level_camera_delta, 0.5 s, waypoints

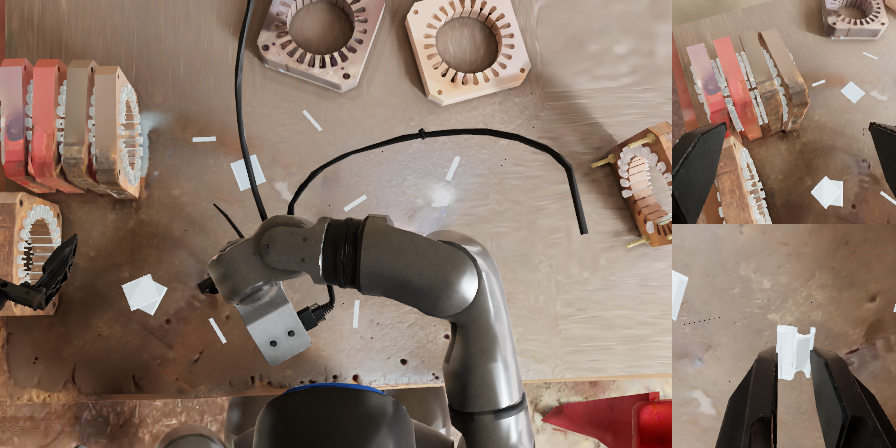R -73 817 34, 0 100 -1, -88 0 -48, 17. L -262 636 72, 29 61 73, 94 -3 -35, 82. Camera 863, 2 99 12, 100 -2 0

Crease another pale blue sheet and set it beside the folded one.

R531510519500555499495 L500500500
